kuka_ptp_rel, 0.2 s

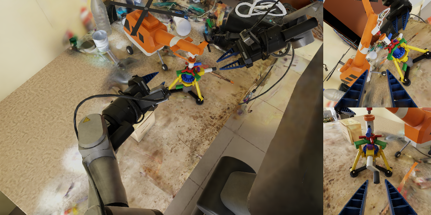R joints 19 -74 27 -81 0 -46 -54, 262 -361 119, 62 62 -49, 73 -69 5, 33. L joints -47 22 -51 -53 -39 -54 65, 394 -113 192, 0 -98 -17, -71 13 -70, 36. Camera 156 215 733, 27 -40 -88, -82 -57 0

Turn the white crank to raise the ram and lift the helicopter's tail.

R: PTP_REL {A1 0.10, A2 -0.02, A3 0.01, A4 0.06, A5 -0.06, A6 -0.16, A7 -0.05}
R: GRIP(33.9)
L: GRIP(36.8)
